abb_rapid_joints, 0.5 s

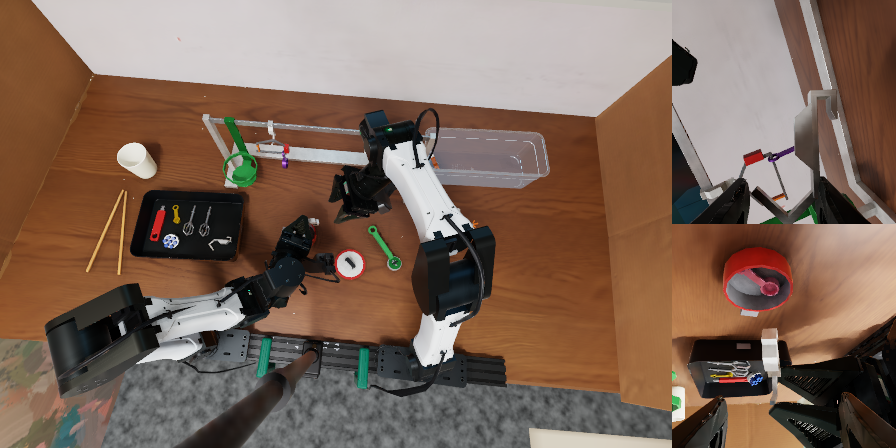R joints 23 113 99 -78 -37 95, 306 -23 176, -26 54 -80, -95 -30 10, 50. L joints -57 80 17 38 -45 87, 275 54 142, 95 -15 -27, -22 30 -93, 29. Camera 17 -44 871, 34 2 -94, 10 -100 1
T_ROB_R: MoveAbsJ [23.0,113.3,98.7,-78.2,-37.3,95.3], vmax, fine, tool0;
T_ROB_R: g_MoveTo 49.5;
T_ROB_L: MoveAbsJ [-57.5,79.6,17.3,37.8,-45.5,87.1], vmax, fine, tool0;
T_ROB_L: g_MoveTo 29.5;

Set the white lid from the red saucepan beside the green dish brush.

T_ROB_R: MoveAbsJ [23.2,114.4,98.7,-78.0,-39.2,95.7], vmax, fine, tool0;
T_ROB_L: MoveAbsJ [-58.6,78.8,16.9,39.5,-41.9,89.2], vmax, fine, tool0;
T_ROB_L: g_MoveTo 0.5;
